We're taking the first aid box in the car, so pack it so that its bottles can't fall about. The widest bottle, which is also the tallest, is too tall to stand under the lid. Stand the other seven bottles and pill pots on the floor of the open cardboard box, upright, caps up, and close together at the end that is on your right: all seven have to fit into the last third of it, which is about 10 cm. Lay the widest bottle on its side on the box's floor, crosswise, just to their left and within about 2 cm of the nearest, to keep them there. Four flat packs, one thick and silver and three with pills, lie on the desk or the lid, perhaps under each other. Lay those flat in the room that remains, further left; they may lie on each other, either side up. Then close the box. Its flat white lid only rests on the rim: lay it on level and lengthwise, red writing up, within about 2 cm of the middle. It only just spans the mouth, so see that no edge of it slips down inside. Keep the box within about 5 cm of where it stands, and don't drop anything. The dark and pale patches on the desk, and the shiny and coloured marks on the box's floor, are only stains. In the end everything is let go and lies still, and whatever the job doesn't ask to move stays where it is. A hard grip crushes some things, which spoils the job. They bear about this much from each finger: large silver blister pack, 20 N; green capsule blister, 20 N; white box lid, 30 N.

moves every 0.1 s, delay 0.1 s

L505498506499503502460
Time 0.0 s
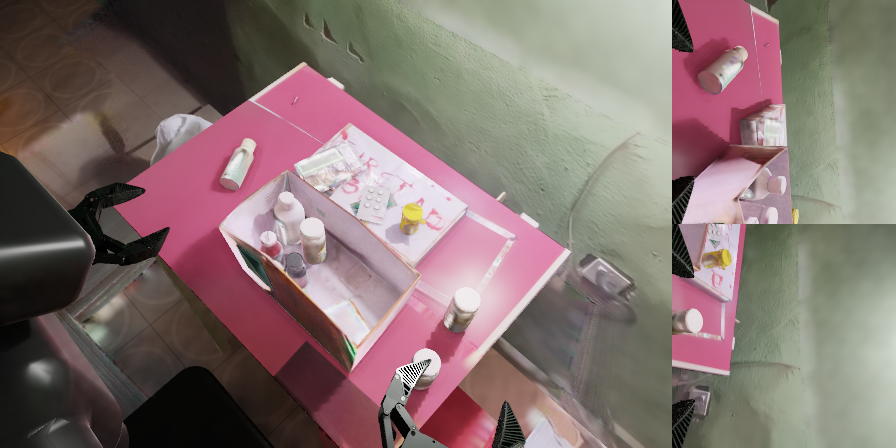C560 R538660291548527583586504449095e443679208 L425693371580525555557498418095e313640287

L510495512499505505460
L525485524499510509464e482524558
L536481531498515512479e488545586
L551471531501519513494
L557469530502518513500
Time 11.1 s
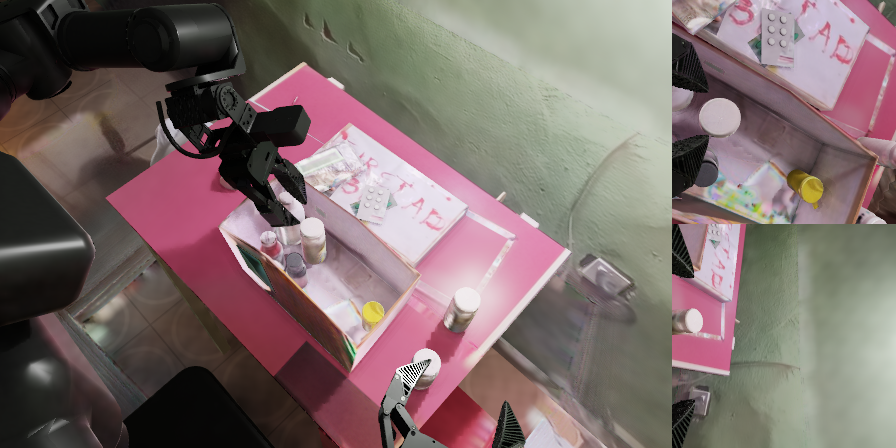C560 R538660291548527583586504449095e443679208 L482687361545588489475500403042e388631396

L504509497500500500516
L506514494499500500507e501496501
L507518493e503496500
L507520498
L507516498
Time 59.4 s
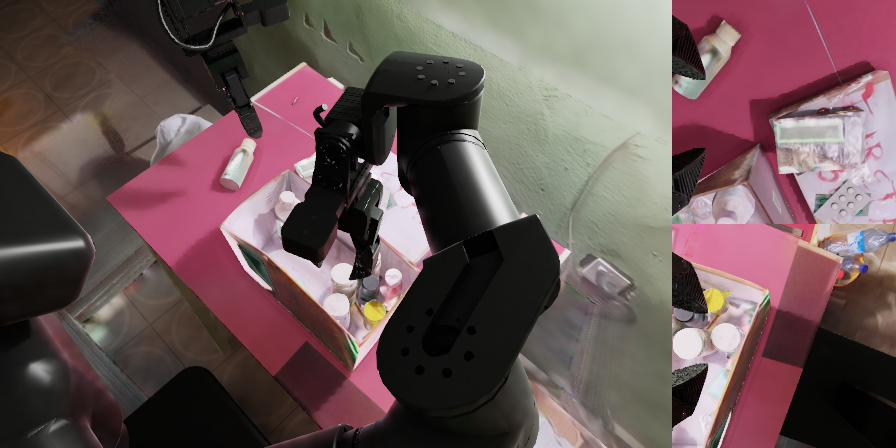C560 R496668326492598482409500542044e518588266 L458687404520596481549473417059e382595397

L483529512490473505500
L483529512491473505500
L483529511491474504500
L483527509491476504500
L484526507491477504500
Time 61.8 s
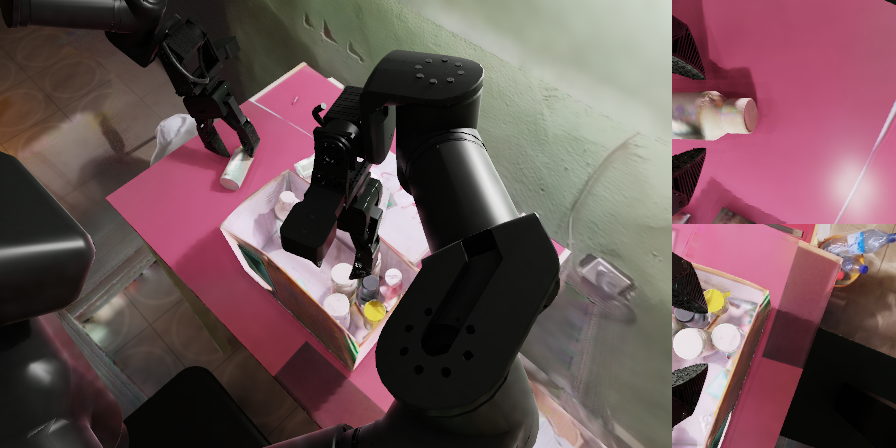C560 R496668326492598482409500542044e518588266 L448716412526593474590466472059e371616400

hold
hold
L500500500500500499460
L500500500500500500460
L500500500500500500460
L500500500500500500465
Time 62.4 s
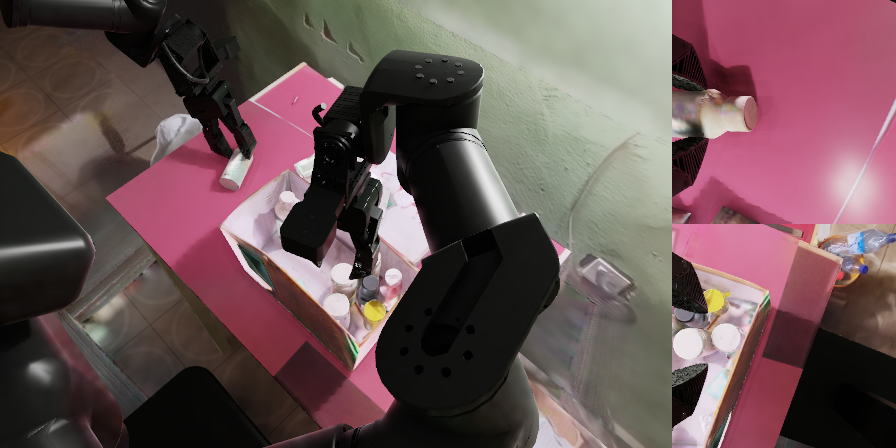C560 R496668326492598482409500542044e518588266 L448716412527593474590466472036e371616400

L500500500500500500465
L500500500500500500465
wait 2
L500494500500500499490
L500488500501501498490
L501481500505504494490
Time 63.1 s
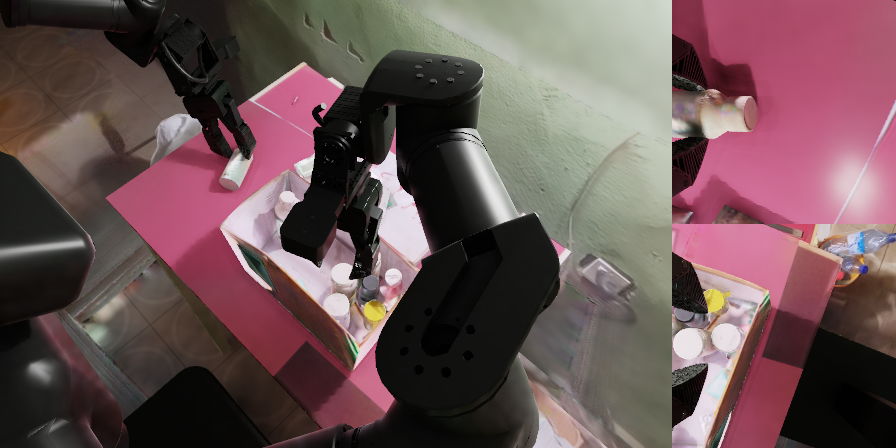C560 R496668326492598482409500542044e518588266 L448715411527592474589465471036e367615399

L503476499509507490490
L505478495512511484490
L506481494515513480490e454505489
L504484492515514480490e453509486
L504485490515514480490
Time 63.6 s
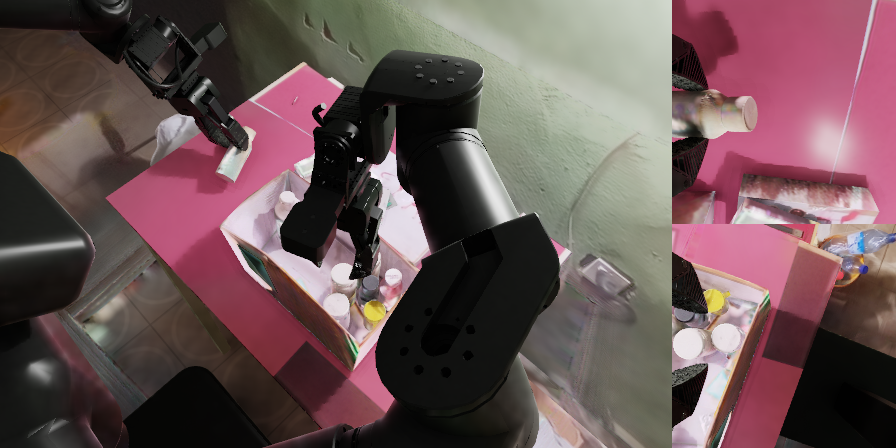C560 R496668326492598482409500542044e518588266 L450706411549586488569453444037e350614395

L503487490514513481490
L502487490514513481490
L502488491515514481490
L501488490515514481490
L500491490515513481490
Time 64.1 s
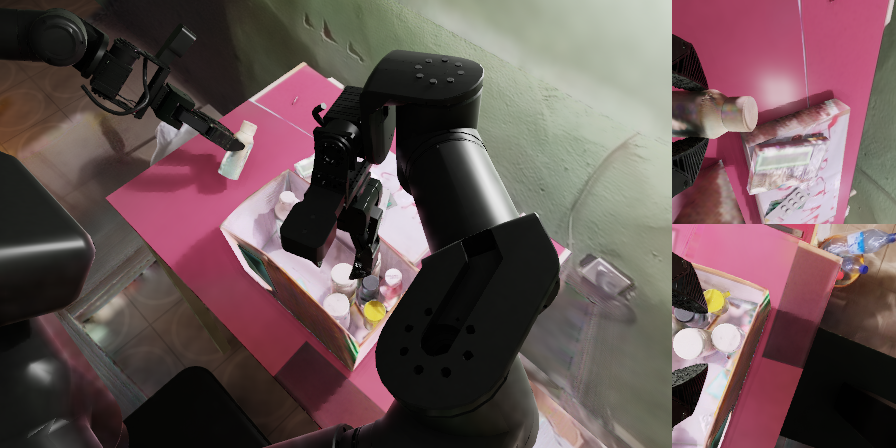C560 R496668326492598482409500542044e518588266 L452699408575566494533455417037e333618388

L500493490515513481490
L499498488514514482490
L499501487514513482490
L499506488515513482490
L500510485514513483490
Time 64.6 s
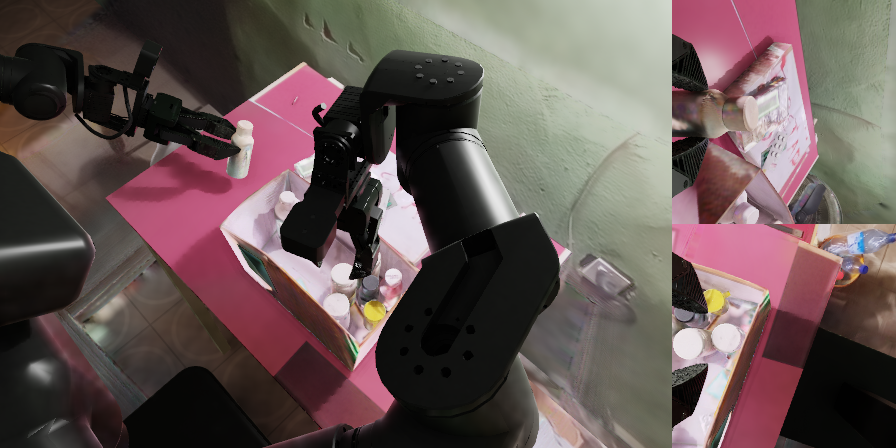C560 R496668326492598482409500542044e518588266 L454694403592536487496477403037e330622385

L500511486513513485490
L499511487513512486490
L499509492509508490490
L498510494505505494490e512516503
L499505497503503497490e503511499
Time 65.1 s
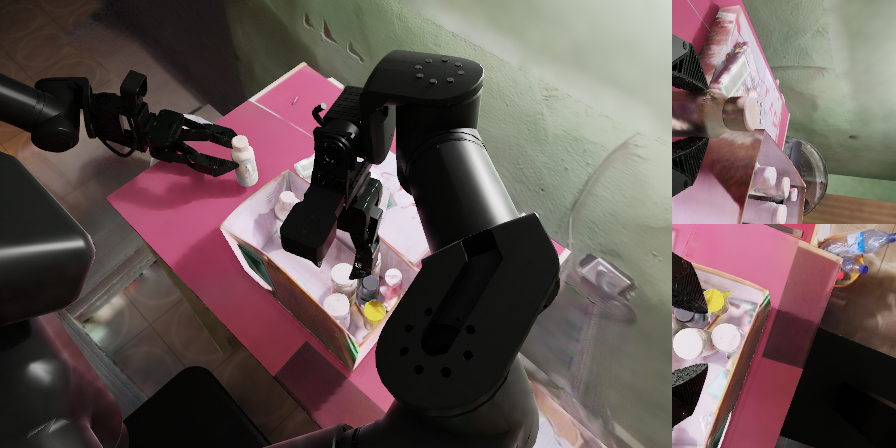C560 R496668326492598482409500542044e518588266 L454696398595518476476499403037e339627390

L499503499
hold
hold
hold
L500503501
L500506500
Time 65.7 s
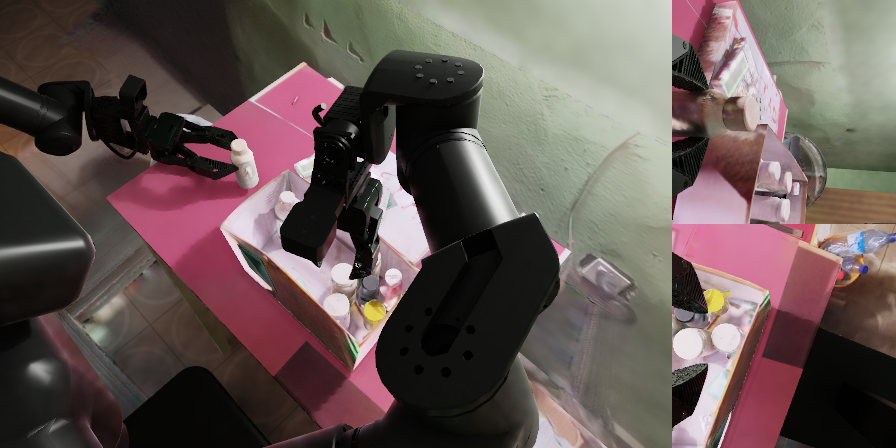C560 R496668326492598482409500542044e518588266 L454698398595517475475500403037e340630390

L500509499
L499512500
L499513500
L500512500
L500508500
